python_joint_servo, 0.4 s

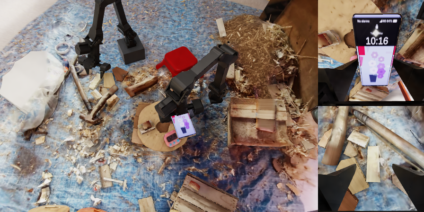R joints -72 98 32 -1 -13 -27, 305 -333 64, 42 16 -90, 35 -94 -1, 86. L joints 33 97 86 -82 -6 117, 293 297 253, -3 11 -99, -82 57 9, 78. Camera 706 525 1141, -39 -33 -86, -65 76 0
right.servo_j([-1.264, 1.707, 0.554, -0.014, -0.227, -0.468])
right.gripper.move(0.086)
left.servo_j([0.581, 1.689, 1.496, -1.423, -0.106, 2.034])
left.gripper.move(0.078)

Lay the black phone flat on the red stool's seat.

left.servo_j([0.519, 1.694, 1.492, -1.413, -0.106, 2.044])
left.gripper.move(0.038)
